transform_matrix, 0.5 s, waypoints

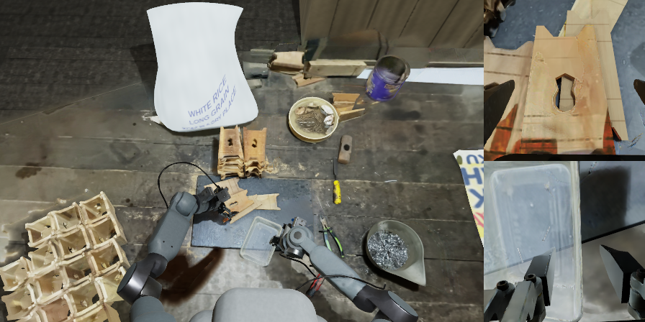R 377 -86 74, 12 20 -97, -35 -91 -23, 42. L 560 100 90, 31 -60 -74, -87 -49 4, 101. Camera 55 27 1548, 44 3 -90, 4 -100 -1
right matrix: 0.929 -0.349 0.120 0.377 -0.368 -0.907 0.204 -0.086 0.038 -0.234 -0.971 0.074; gripper: 0.042
left matrix: 0.387 -0.870 0.306 0.560 -0.632 -0.492 -0.599 0.100 0.671 0.038 -0.740 0.090; gripper: 0.101

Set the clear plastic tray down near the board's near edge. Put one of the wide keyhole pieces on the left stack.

right matrix: 0.931 -0.346 0.119 0.379 -0.364 -0.910 0.200 -0.081 0.039 -0.230 -0.972 0.048; gripper: 0.000
left matrix: 0.400 -0.866 0.302 0.571 -0.628 -0.498 -0.598 0.090 0.668 0.049 -0.743 0.046
